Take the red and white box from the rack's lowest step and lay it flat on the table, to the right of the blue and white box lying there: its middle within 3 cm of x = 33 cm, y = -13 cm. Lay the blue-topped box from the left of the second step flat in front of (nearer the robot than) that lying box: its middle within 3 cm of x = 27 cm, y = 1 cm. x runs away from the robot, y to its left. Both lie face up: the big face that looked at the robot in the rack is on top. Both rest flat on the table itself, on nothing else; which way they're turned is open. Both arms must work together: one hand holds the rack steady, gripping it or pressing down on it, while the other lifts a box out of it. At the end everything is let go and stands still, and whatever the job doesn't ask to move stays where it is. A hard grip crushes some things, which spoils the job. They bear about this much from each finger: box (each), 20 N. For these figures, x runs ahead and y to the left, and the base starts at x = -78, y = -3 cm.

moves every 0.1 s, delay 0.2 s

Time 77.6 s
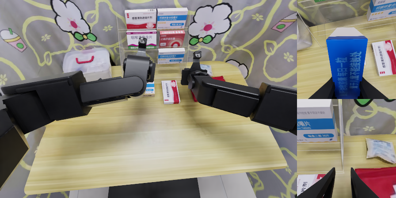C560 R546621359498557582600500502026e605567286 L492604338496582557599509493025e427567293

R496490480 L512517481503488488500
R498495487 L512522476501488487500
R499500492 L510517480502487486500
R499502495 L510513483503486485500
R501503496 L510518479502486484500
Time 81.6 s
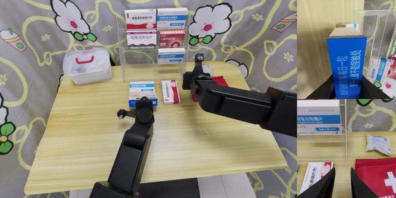C560 R545618352497558582600500503026e608567284 L495631326495548588498412548037e463610215

L502509498497500500517e483501509
L500507500499503503517
L501507499498500500509
L502508498
L501507498
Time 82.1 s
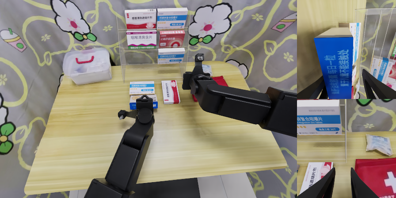C560 R545618352497558582600500503026e608567284 L495633326496549587498413549053e460611217

L501504499
L501501496499500500512
L501499493500500500512
L502497486500500499509
L503497478e485499488
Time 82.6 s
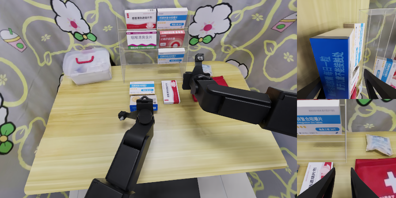C560 R545618352497558582600500503026e608567284 L495634325495550586499414550064e459611216

L502490471e482498483
L500485474501503502500
L499485483
L501484487
L498485489
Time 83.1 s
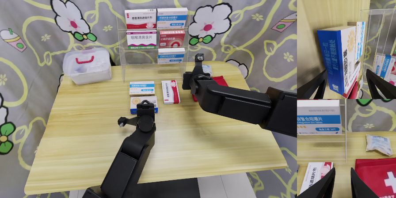C560 R545618352497558582600500503026e608567284 L496631317496551586498414551067e455610213

L499485488e490499496
L499487489e488499498
L500490491
L499489494
L501490493
